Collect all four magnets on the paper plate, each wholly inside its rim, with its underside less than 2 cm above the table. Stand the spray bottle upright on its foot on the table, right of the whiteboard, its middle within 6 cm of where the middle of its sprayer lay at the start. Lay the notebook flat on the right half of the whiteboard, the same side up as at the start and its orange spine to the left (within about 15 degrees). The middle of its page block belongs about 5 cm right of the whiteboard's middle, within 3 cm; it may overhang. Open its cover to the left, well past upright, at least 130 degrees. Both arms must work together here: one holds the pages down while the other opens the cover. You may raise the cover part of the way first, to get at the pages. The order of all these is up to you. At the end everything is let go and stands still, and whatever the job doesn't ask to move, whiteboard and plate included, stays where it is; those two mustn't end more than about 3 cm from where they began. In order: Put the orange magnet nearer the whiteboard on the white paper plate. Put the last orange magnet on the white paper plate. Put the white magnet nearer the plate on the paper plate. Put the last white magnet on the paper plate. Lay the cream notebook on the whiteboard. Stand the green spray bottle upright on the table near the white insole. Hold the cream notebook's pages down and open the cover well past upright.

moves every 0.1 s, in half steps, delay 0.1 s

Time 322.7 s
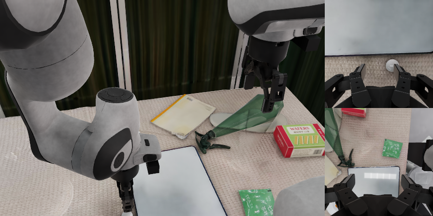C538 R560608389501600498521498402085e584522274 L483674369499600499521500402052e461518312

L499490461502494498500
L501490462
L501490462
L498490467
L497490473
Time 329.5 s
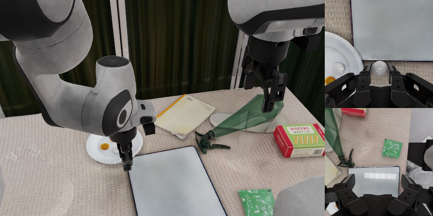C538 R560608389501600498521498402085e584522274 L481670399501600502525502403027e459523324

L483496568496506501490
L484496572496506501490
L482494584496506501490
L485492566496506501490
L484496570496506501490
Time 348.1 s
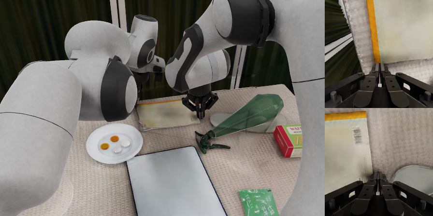C538 R541681461512599503599488507001e554545370 L480679478484599499507500400002e467583365

R501462462495502507499 L485452493
R501448464495502507499 L482428486
R501436465495502507499 L490424457
R501430464495502507499 L499428422
R501442462493502507499 L501450423
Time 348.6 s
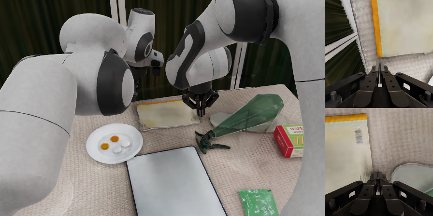C538 R541677461511599504599489506001e554542369 L479673478485599500507501400002e466578365

R502448460493502505499 L506464405
R504454460493500505499 L509476400
R503456462491500504499 L509484398
R503464462491500504499 L506486416
R503470464491500504499 L504482425
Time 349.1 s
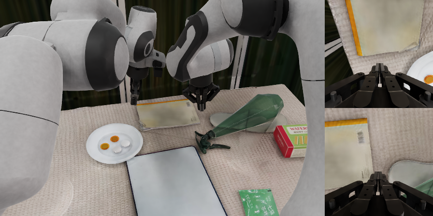C538 R541671461510599504599490506001e555539366 L481669468486599498505499400002e466563360

R503476464493500505499 L502480435
R503480464493500505499 L501482441503498505499
R503482464493500505499 L502484445505498505499
R502480466493500505499 L502484449505498505499
R502480470493500505499 L501484453505498505499
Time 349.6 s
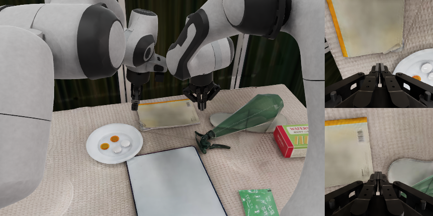C538 R542669459510599503599490506001e556538365 L482668458486599497505498400002e465554355

R500484478495498503499 L500484457503498505499
R498490487 L500484459503498505499
R499498496 L499486461503498505499
R498506500 L501486465505498505499
R497508504 L499486471505498505499
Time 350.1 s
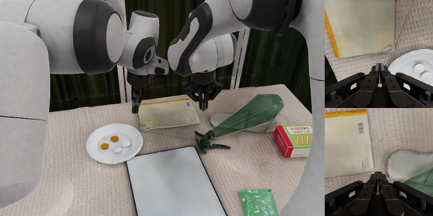C538 R542666455509600500599491506001e557535362 L483668454486599497505498400002e465550353

R497508506 L499486475505498505499
R497506507 L496488479503498505499
R498506508 L496488481503498505499
R498506508 L495488483503498505499
R500506508 L495488483503498505499
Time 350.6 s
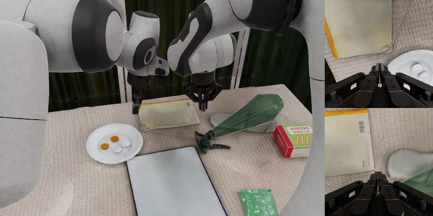C538 R542666455509600500599491507001e557535362 L483668453486599497505498400002e465549353

R500506508 L497490483
R500506508 L497494483
R500506508 L498498487
R498504508 L497502493
R498502510 L496504499
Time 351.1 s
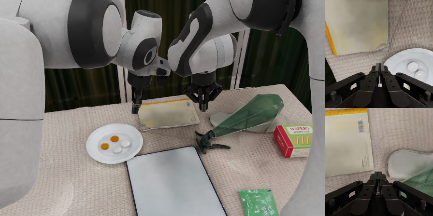C538 R542667455509600500599491506001e557535362 L483665451484599499506500400002e465546350

R498502508 L497506504
R499500506 L499504506
L501504506
L503504505
L503504505
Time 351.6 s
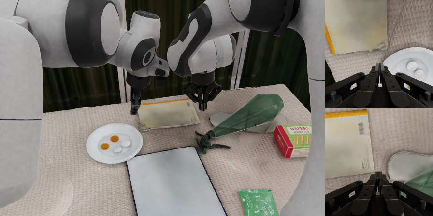C538 R542667456509600500599491506001e557536363 L483666450484599498506499400002e465546350

L503504505
L501504506
L501504506
L501504506
R506514503502494500499 L508518500500494500499
R509530506504488501499 L513532494498488500499
R513540507504484501499 L518542491496484499499
R516548503504484501499 L520546492496484499499
R513536498502488498499 L519532496498488500499
R507530497502492498499 L516526501498492500499
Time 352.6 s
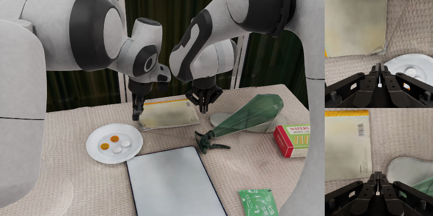C538 R543672458508600502599492513001e557538365 L484672448484599496513498401002e465549352

R503524496502494498499 L514520503498494500499
R501514496502494498499 L509514504
R503514496 L507514503
R503514496 L507514503
R505516497 L507514503
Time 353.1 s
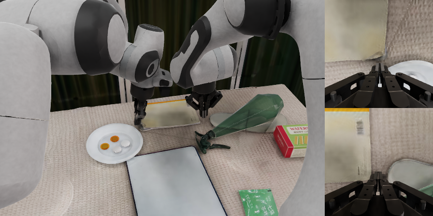C538 R543676458508600503599492515001e557540367 L485676448484599495515497401002e466551354

R505518497 L507516503
R505520497 L507518503
R504518499 L507516503
R502514498 L507512505
R502508498 L505506505
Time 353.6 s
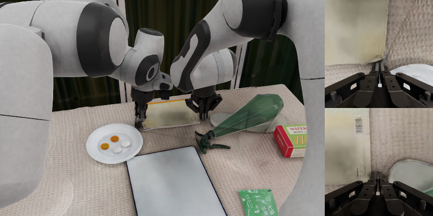C538 R543679457508600503599492515001e557541368 L485679448485599494515497401002e466553355

L505500505
L505498505
L505498505
L505498505
L504498503
hold
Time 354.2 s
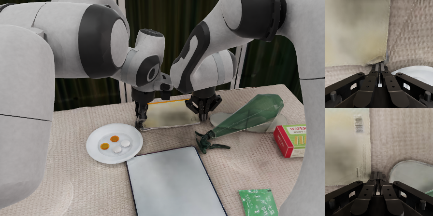C538 R543680457508600503598492516001e556542369 L486679448484599495515497401002e467553355

hold
hold
hold
hold
hold
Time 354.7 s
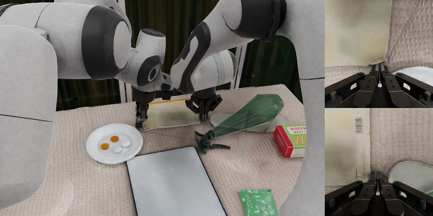C538 R544680458508600504598491517001e556542369 L486679449484599495516498401002e467554355

hold
hold
hold
hold
R500496500500502500525 L504500499
R498496500500502500525 L511500498
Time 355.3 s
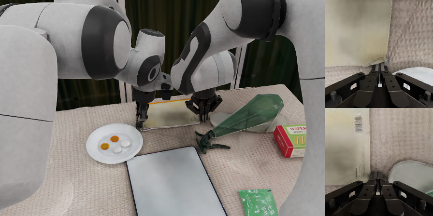C538 R544680457508600504598491517002e556542369 L486679448485599495517497401002e467554355

R498496500500502500523 L515500497
R498496500500502500511 L519502496
R496496499 L518502499
R494496499 L515502499
R492496498 L515502499
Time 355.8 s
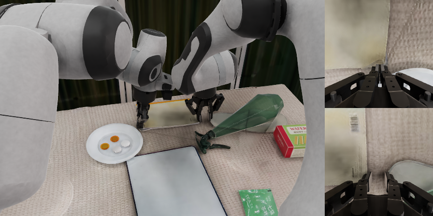C538 R544680457508600504598491516026e557542369 L487679448484599494516497401002e468554355

R492496498 L515502499
R492496498 L515502499
R492496498 L515502499
R492496498 L515502499
R492496498 L515502499
R492496498 L514502501
R492496498 L514502501
R492496498 L512502500
R492496498 L512502500
R492496498 L512502500
R492496498 L512502500
R492496498 L512502500
R492496498 L512502500
R492496498 L512502500
R492496498 L512502500
R488496498 L520502502
R484496497 L526502503
R484482497 L526486503
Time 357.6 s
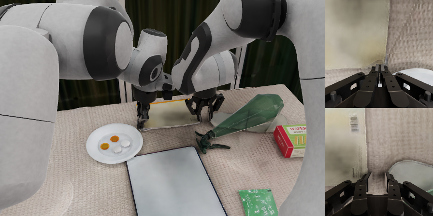C538 R544680457509600504598491516026e557541369 L487679448484598494516496401002e468554355

R484466497 L526472503
R482452497 L526458505
R483442495 L524446505
R481438492 L524436503
R481440490 L522430500505500495499
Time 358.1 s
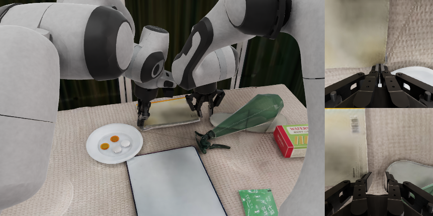C538 R545675459509600504598491516026e558539367 L487676448483598493516496401002e468553354

R482460486 L523442498505500495499
R485478485 L523458496503500494499
R509494487 L498472487503500494499
R532502492 L475482481
R550478495500512502500 L493484474516502493540
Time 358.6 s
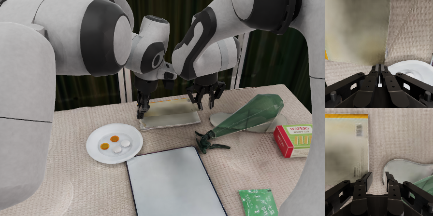C538 R545668459509600505598491515026e559536364 L487670450483598494517497401002e468550352

R565454500499526504500 L510482469529504489540
R567448501499526504500 L509482465528502491540
R574438496499534504500 L515476456536500495540
R573434490499540504500 L519472453544500496540
R569444481497548504540 L527474456549502497529
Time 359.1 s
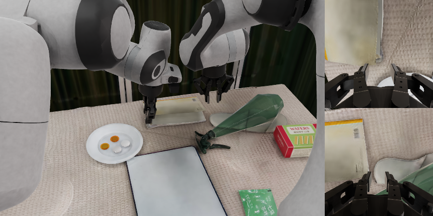C538 R551661461509599506600491502026e562533361 L495670449490599510515512402047e470545348

R562456473497550506540 L531478453551502500517
R552474465499550506540 L541488465549502501505
R542490461499548506540 L551496479547502501500
R533500464497536504533 L535498486533502500500
R527504464497532504521 L538508501528502501500
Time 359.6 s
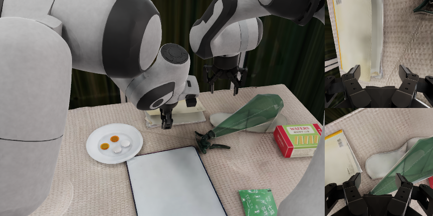C538 R558654459508600505596493472071e564529356 L508668447492591541515542410070e481542341

R524504468499532504509 L537520517526502503500
R524502468499532504500 L539528530528500503500
R525502474499524504500 L525526529522502502500
R528500473501530504500 L508522522516502503500
R528500469503538505500 L485514515508502502500
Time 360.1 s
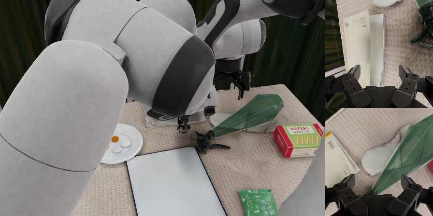C538 R560654454508600502589494455085e565527354 L520671448491584554514555418070e497547336

R531502465503546505500 L469506512
R530502461503548507500 L462498509
R530502459503550507500 L462496507
R530502459505550507500 L469498502
R530500461505548505500 L481502494
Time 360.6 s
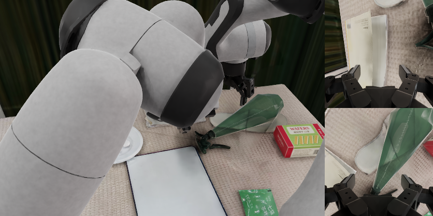C538 R562655449507600502573496432085e565525352 L519671451490582557513558419070e500550337

R527500464503542505500 L494504489
R524500468503536505500 L503504486
R523500474503532505500 L507502487
R523500476503532505500 L506498489
R523500476503532505500 L503496493
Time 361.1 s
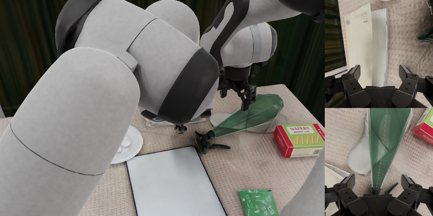C538 R564655445507600502556498417085e566524349 L517672451491582557513557419070e498550338

R523500478503526505500 L501494496
R519500483503518505500 L498494498
R519500487503510505500 L496494497
R516498491501506504500 L496496497
R516498493
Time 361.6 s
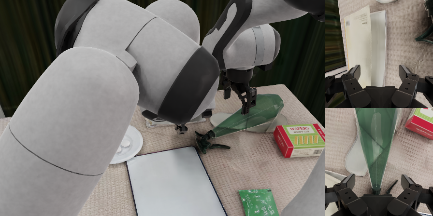C538 R565655442506600502545499410085e567523347 L518672450491582557513557419070e498550337

R515498495
R515498495
R515500495
R511500496
R505500497
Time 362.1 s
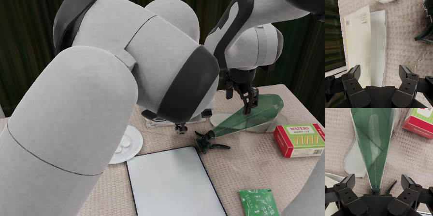C538 R567655442505600502542500409085e567522346 L518672450491582556513557419070e498549337

hold
hold
hold
hold
hold
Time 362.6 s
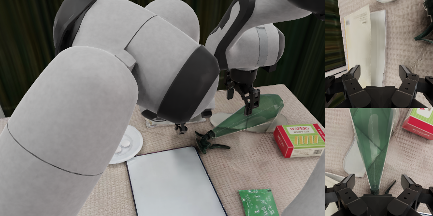C538 R567655441504600502543500410085e567522346 L518672450491582556513557419070e498549337

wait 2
L498506520
L495510536
L494514552
L494518564
L497520571
L498522573
